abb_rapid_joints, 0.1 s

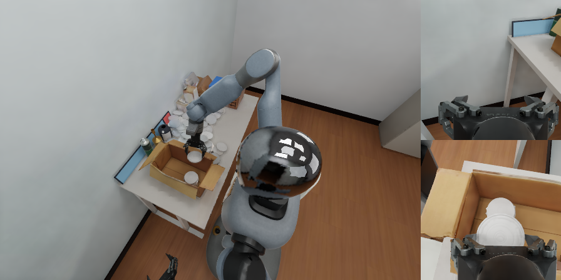R joints -85 -59 36 114 69 3 -45, 367 -199 214, -4 29 -96, 99 16 1, 87. L joints 108 -80 -72 -136 -13 35 44, 306 318 113, 78 -23 -57, -28 -96 1, 103. Camera 78 240 1071, 24 -55 -80, -92 -40 0
T_ROB_R: MoveAbsJ [-85.3,-58.9,36.0,113.8,69.1,2.9,-45.1], vmax, fine, tool0;
T_ROB_R: g_MoveTo 86.8;
T_ROB_L: MoveAbsJ [108.1,-80.2,-72.3,-136.2,-13.4,34.8,44.3], vmax, fine, tool0;
T_ROB_L: g_MoveTo 103.2;

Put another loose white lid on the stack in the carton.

T_ROB_R: MoveAbsJ [-90.3,-62.7,40.4,114.2,67.5,-1.0,-41.5], vmax, fine, tool0;
T_ROB_R: g_MoveTo 61.6;
